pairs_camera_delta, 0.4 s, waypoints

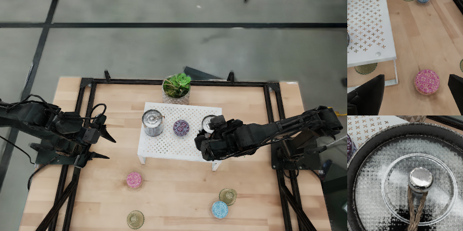R 139 49 904, -30 -29 91, 91 -38 18, 79. L -223 116 829, 72 47 51, -27 87 -42, 56. Camera 1041, 0 -43 -90

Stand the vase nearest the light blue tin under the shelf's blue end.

R: position x=+9 y=+8 z=-26 rotation rx=+0.0 ry=-0.1 rz=+0.1 grip=+1 | L: position x=+49 y=+24 z=+7 rotation rx=+19.6 ry=+8.5 rz=+12.6 grip=-1
